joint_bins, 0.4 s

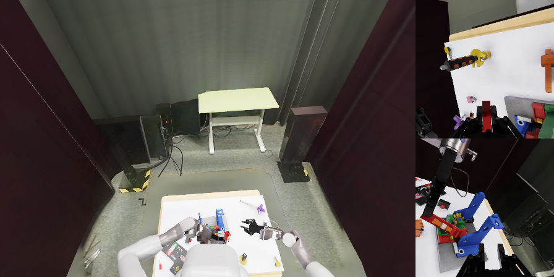R joints -16 61 -15 -91 17 -42 34, 356 -207 224, 43 87 -24, 84 -28 47, 20. L joints -46 32 78 -100 41 -34 -44, 274 -80 167, -14 -63 -77, 10 76 -64, 13. Camera -55 -9 1386, 71 -2 -71, -6 -100 -3

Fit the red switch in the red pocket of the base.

139 118 126 137 110 112 128 74 147 135 104 136 64 164 136 0
